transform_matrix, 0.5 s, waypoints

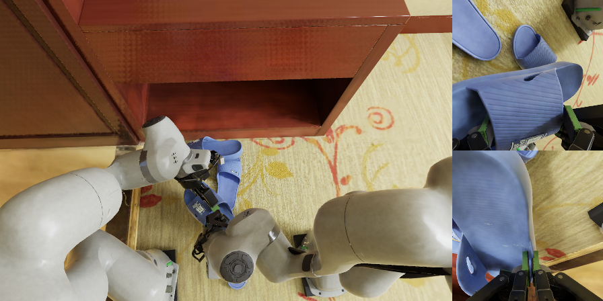R 104 89 168, 38 19 -90, -64 76 -11, 7. L 174 76 179, -50 -35 -79, -61 -50 61, 87. Camera -31 43 1086, 40 -4 -92, -11 -99 0
right matrix: -0.666 -0.641 0.381 0.104 -0.620 0.760 0.195 0.089 -0.414 -0.107 -0.904 0.168; gripper: 0.007
left matrix: 0.609 -0.614 -0.502 0.174 -0.792 -0.502 -0.346 0.076 -0.039 0.609 -0.792 0.179; gripper: 0.087

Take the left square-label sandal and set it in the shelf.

right matrix: -0.662 -0.645 0.381 0.104 -0.623 0.757 0.198 0.089 -0.416 -0.106 -0.903 0.168; gripper: 0.000
left matrix: 0.610 -0.616 -0.500 0.176 -0.792 -0.502 -0.347 0.076 -0.037 0.607 -0.794 0.181; gripper: 0.048
